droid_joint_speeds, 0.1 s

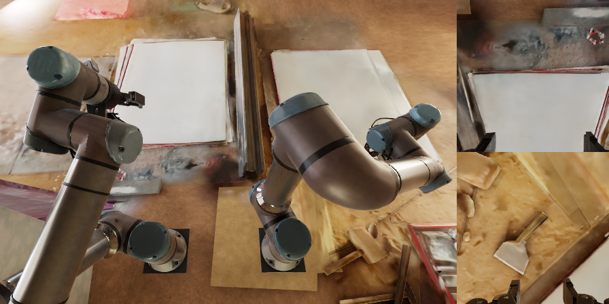R joints 22 -87 117 -121 -90 -24, 298 -603 220, 1 -2 -100, 69 73 -1, 47. L joints 72 -127 112 -101 -81 -15, 366 287 519, 49 0 -87, 0 100 0, 88. Camera -133 -41 1069, 51 2 -86, -1 -100 -2

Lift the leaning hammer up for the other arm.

[-0.68, -0.29, -0.01, 0.33, 0.00, -0.74, 0.46, 0.00, 0.00, 0.00, 0.00, 0.00, 0.00, 0.00]
